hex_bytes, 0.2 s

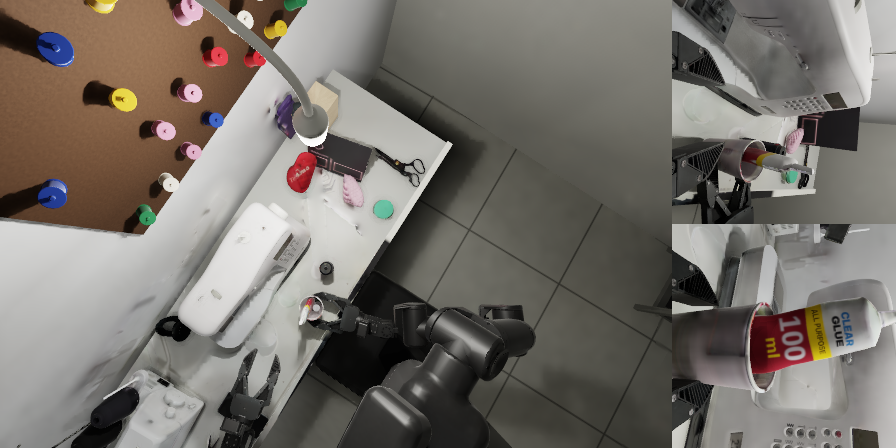R -83 1071 -146, -96 13 24, 24 1 97, 64. L -197 947 -264, 26 40 88, 96 -5 -26, 56. Camera 1154, 0 99 11, 100 0 0

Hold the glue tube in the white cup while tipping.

80A7948778098027FECB07FF8057FF8008008007C4
